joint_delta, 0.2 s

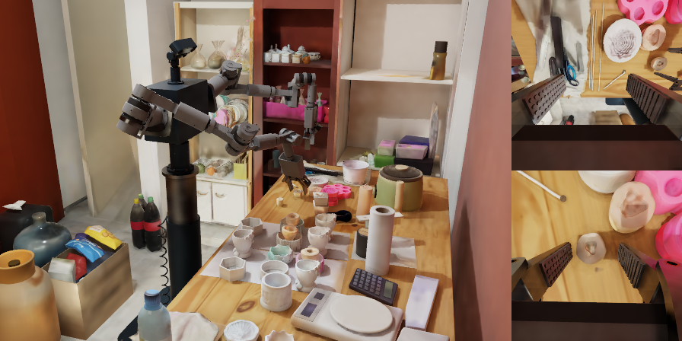R joints -20 108 43 -42 57 63 -18, 439 186 35, 10 42 -90, 97 -24 0, 63. L joints 24 48 -48 -101 -85 106 -65, 432 397 176, -1 0 -100, 0 -100 0, 81. Camera 932 -1741 851, -32 88 -34, 94 34 0

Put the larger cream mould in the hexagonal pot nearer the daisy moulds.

R495502500507501493490499 L500500500500500500500499
